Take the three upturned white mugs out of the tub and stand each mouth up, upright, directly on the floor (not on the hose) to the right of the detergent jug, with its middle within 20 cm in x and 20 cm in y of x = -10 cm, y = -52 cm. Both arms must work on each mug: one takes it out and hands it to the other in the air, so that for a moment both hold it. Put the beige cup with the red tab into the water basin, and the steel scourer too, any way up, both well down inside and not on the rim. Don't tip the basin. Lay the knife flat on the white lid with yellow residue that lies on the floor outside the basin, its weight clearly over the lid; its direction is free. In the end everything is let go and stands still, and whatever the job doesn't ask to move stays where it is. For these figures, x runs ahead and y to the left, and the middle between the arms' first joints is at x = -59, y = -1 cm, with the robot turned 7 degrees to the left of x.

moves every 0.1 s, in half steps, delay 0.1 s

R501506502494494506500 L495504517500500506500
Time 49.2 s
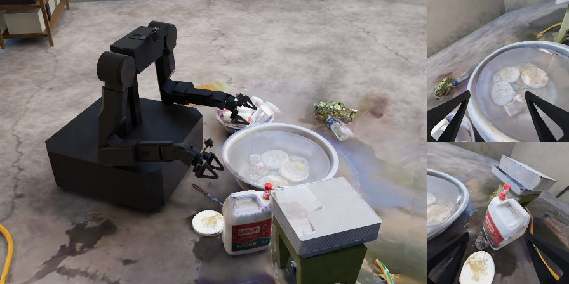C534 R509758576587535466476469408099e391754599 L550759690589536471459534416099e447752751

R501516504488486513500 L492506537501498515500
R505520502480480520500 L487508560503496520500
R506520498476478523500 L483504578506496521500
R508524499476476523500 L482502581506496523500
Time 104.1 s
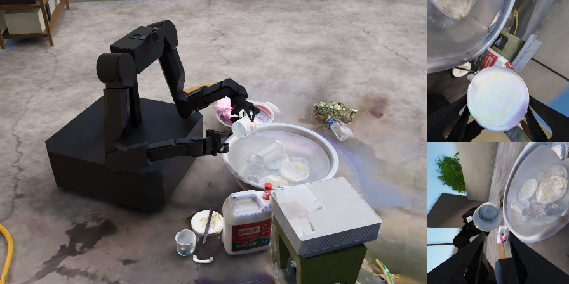C534 R518747623577518561498597474044e405746579 L538746646520545413555422472082e470753714

L490496491496498499490
L488496491494498500490
L490494489494498500490
L487494488494500500490
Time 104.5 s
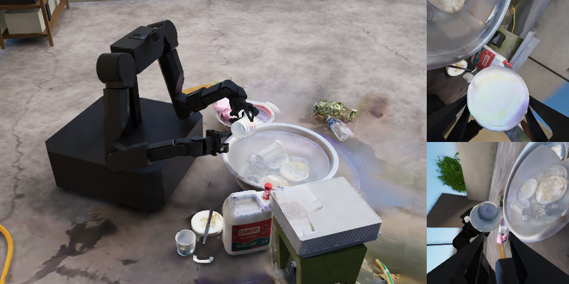C534 R518747623577518561498597474044e405746579 L537745643521542412556421475082e468753711

L490494489494500500490
L490496489494498500490e491504503
L492498494e492504507
L494506506
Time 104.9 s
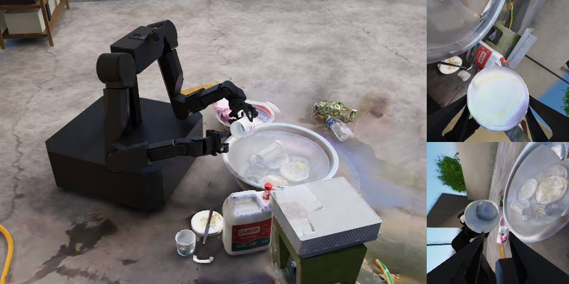C534 R518747623577518561498597474044e405746579 L537744640521537410557420480082e467754709

L494502506
L494502506
L494502508
L494502508
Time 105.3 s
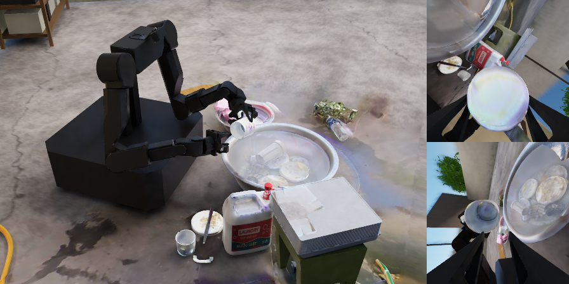C534 R518747623577518561498597474044e405746579 L536744640521537410557420480082e466754709

L496502506
hold
hold
hold
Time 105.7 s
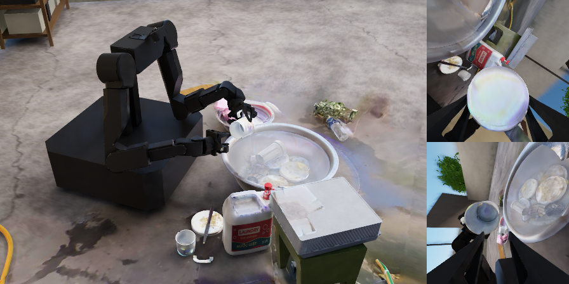C534 R518747623577518561498597474044e405746579 L536744640521537410556420480082e466754709

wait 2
R515506507
R531512516498502501500
R539512524
R533510526
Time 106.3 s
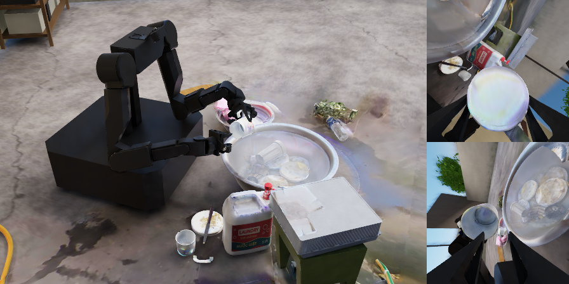C534 R522748625577518561498596473044e408747581 L536744640521538410556420480082e466754709

R526512520
R522512515
R514508510
R512506509
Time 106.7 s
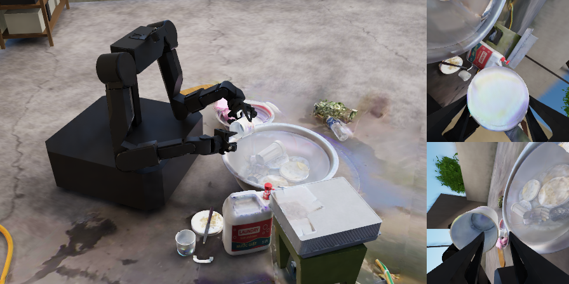C534 R527750628577519561498596474044e414748584 L536744640521538410556420480082e466754709

R509504507
R512504510
R512502510
R512504509
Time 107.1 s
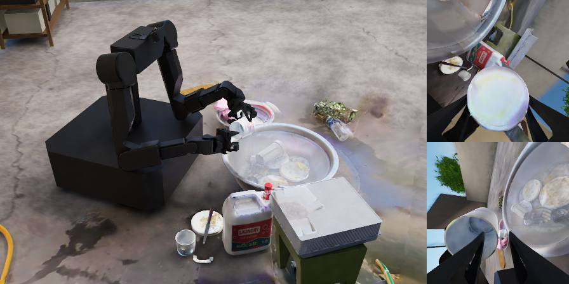C534 R529750630577519560497596474044e416749585 L536744640521538410556420480082e466754709

R509504507
R506504504
hold
hold
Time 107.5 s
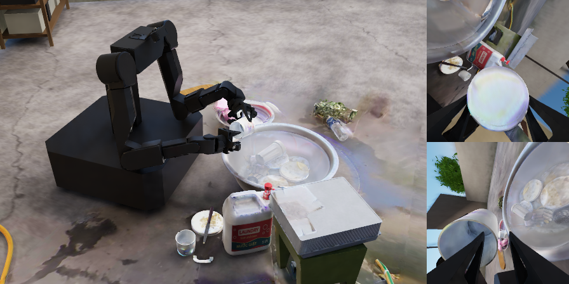C534 R531751631577519561497596474044e418749586 L536744640521538410556420480082e466754709

hold
hold
R500500500501500502460
R500500500501500502460
R500498500500500500470
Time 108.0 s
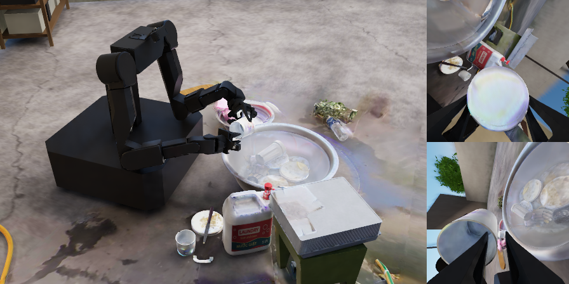C534 R531751631577519560497596474021e418749586 L536744640521538410556420480082e466754709

R498500501500500500490
R496502499500500500493 L501496497
R497502499500500500493 L501496497
R497500499500500500493
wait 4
L499500498500500500519
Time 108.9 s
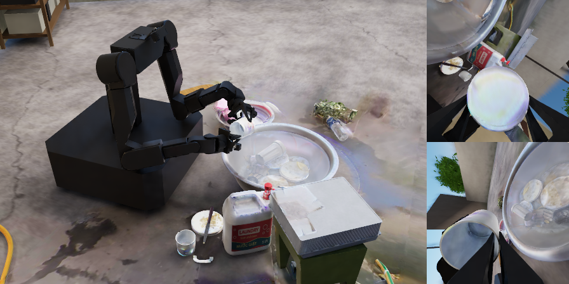C534 R531751631577519560497596474008e419749586 L536744641522538410556420480082e465754710

L499502498500502500519
L500500500500502500517
hold
hold
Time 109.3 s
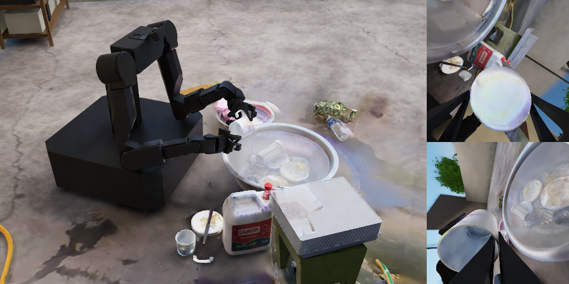C534 R531751631578519560497596474005e418749586 L535744641521538410556420479098e466754710

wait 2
R492506484498504505496 L498494518
R484510467497508510496 L493486534
R473510448497510514496 L491478558
R470506434495514517496 L488468568
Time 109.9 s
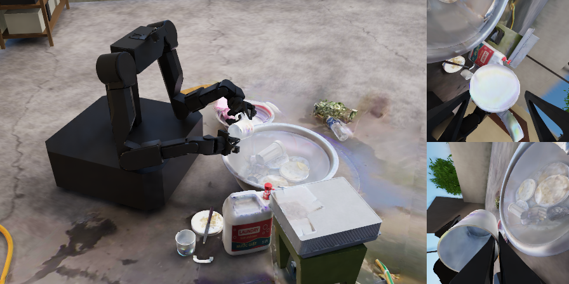C534 R529754628578525558490596473005e416748585 L534743644520539410556420478098e467754713

R469502430495516515496 L492478577505498496500
R466500436496516512496 L493490581509500495500
R467504437497516514496 L499500581513504493500
R468506435495516517496 L502510582517504494500
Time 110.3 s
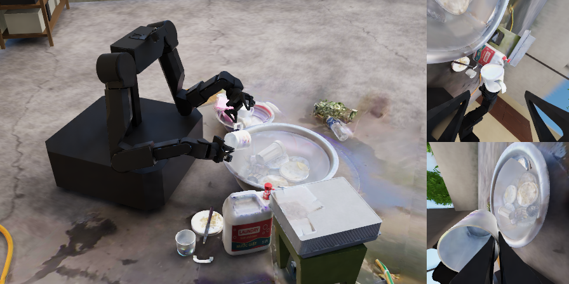C534 R523758615579537548473592472005e409747580 L533739657519541411554420474098e469753725

R468504435495514515496 L508518580521504494500
R468500435497514514496e470492487 L505522575523506494500
R466506436495516515496e471494491 L503524569523510494500
R466504436494516513496 L502528571523510494500
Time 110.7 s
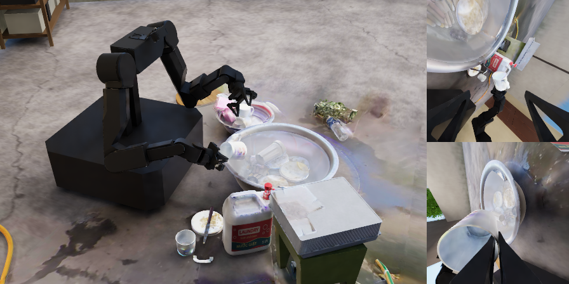C534 R516762603578550539457587474005e404745577 L536741673519553417549422461098e473749742

R463506437495514515496 L505532575523508494500
R461506433493514515496 L503534573522508496500
R461506440495514515496 L501536574523506498500
R460504442497514514496 L502538576523506498500e496454582
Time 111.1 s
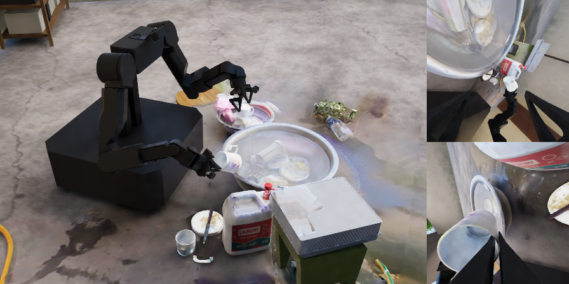C534 R508766591574561529444579476005e398743574 L538744686518563424540425447098e474742757

R458506441497514514496 L500538577523506498500e493452581
R456506442495514515496 L503540584527506499500
R454506444495514515496 L500538577523504498500
R455504446495512515496 L497540575523504498500
